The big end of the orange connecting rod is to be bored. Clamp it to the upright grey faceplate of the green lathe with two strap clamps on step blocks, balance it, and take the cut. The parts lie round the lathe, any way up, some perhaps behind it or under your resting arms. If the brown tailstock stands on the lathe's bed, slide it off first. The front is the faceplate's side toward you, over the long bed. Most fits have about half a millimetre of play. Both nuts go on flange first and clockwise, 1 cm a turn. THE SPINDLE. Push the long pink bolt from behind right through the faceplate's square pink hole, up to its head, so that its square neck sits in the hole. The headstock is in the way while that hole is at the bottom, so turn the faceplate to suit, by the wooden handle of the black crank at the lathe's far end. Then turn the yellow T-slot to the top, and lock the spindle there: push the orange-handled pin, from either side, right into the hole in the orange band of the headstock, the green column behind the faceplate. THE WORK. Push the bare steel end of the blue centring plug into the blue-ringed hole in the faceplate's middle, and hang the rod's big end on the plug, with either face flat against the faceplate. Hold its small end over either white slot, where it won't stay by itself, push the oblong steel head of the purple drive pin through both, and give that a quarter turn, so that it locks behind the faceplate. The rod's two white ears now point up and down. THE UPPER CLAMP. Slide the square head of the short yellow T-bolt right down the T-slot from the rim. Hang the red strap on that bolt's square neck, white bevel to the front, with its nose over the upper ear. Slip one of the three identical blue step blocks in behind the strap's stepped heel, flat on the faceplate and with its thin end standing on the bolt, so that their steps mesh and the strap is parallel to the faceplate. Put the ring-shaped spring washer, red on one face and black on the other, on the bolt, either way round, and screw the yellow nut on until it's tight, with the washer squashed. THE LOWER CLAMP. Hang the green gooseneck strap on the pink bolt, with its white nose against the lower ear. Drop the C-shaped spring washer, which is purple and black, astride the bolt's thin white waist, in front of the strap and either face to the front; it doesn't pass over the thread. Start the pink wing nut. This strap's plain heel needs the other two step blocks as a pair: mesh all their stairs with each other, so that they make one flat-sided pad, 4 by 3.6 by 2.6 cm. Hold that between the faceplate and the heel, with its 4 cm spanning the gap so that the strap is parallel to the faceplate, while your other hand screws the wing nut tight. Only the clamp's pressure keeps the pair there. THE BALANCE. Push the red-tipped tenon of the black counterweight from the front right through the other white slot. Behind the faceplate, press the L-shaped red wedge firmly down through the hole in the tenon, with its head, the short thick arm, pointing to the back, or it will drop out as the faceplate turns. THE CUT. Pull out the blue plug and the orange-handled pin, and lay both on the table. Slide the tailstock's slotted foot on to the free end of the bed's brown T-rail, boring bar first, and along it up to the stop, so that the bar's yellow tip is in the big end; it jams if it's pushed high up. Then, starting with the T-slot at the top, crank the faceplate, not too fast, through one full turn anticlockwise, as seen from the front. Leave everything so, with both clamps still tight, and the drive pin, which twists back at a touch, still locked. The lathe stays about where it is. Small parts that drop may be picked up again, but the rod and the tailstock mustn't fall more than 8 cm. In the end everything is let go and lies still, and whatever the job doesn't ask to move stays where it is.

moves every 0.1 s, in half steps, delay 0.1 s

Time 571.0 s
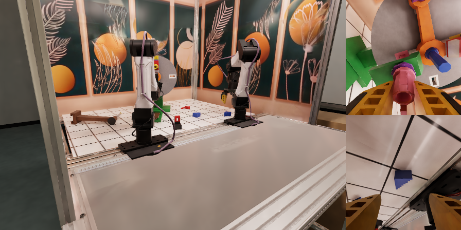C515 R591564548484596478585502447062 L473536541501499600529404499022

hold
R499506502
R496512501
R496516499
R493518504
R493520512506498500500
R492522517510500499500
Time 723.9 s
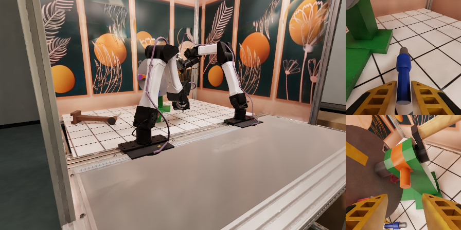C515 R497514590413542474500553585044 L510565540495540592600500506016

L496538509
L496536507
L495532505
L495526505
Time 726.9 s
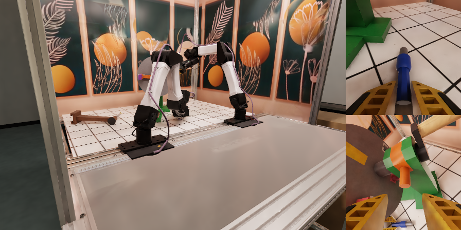C515 R497514590413542473500553585044 L509576541496540592600499505016

R473508499
R473510501
R474510503
R474514503
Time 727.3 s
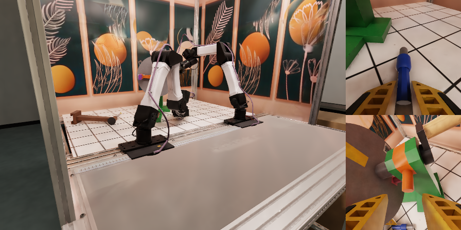C515 R494515589413541472498553585044 L509576541496540592600499505016

R472516503
R472518503
R474514505
R475516506
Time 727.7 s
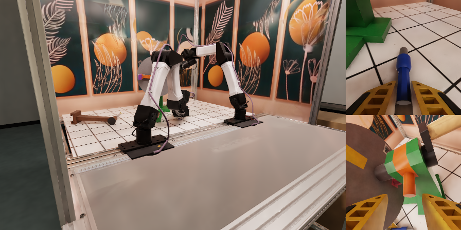C515 R492515587413541472498553585044 L509576541496540592600499505016

R473520507
R471522507
R470526506
R471526507
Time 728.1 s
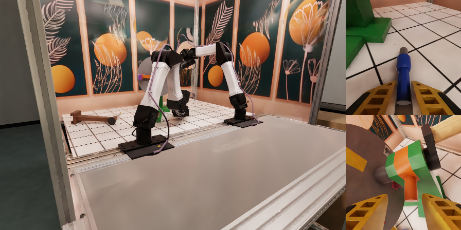C515 R490515587413541473498552586044 L509576541496540592600499505016

R471530507
R469532508
R467536508
R467538508
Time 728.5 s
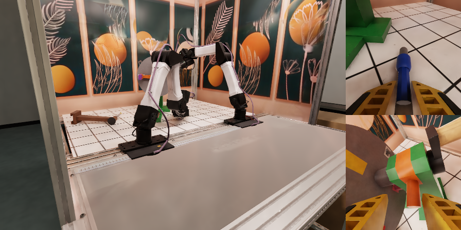C515 R488515586413541473497551586044 L509576541496540592600499505016

R472536511497504497500
R479536514497504497500
R481536515497504495500
R483536515497504495500
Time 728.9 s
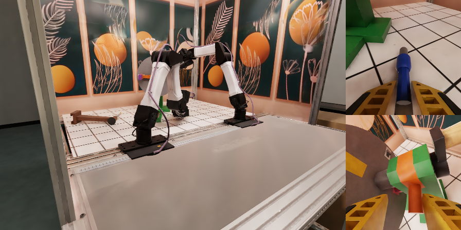C515 R486515585413540473497551586044 L509576541496540592600499505016

R483536515497504495500
R483536515497504495500
R485530512497504495500
R489518507
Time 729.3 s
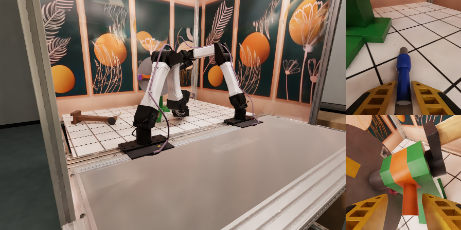C515 R485519587413541473499552585044 L509576541496540592600499505016

R495502503
R498492500
R500492500
R502494500
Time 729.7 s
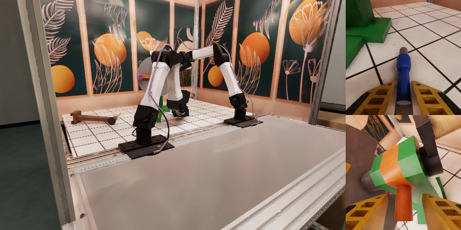C515 R484521587413542474500553585044 L509576541496540592600499505016

R502494500
R502494500
R502494500
R502494500
R502494500
R502494500
R502494500
R501494498
R502494500
R501494498
R502496500
R502494500
R501494498
R501496498500500502465
R502496500500500502465
R502496500500500500481
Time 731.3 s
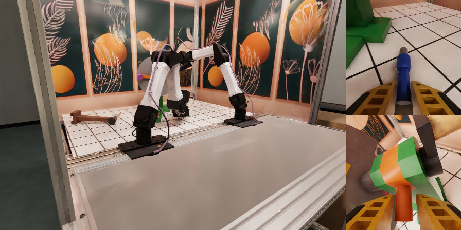C515 R484520587413542474500553585021 L509576541496540592600499505016

R500496500502500500489
R500498500502500500489
R500498502502500500489
R500498500
R500496500
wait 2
R505500505500502500490
R510500508500502498490
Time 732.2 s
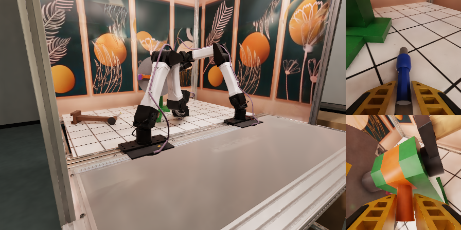C515 R484520587413542474500553585021 L509576541495540592600499505016

R513502509497504497490
R518502506
R522502505
R528502505
